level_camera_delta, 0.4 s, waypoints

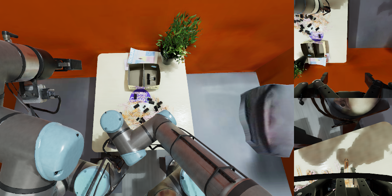R -110 833 94, 0 100 0, -96 0 28, 19. L -256 448 254, -1 88 47, -100 0 -2, 88. Camera 871, 2 95 32, 100 -2 0

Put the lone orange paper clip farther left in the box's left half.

R498525494500500500499
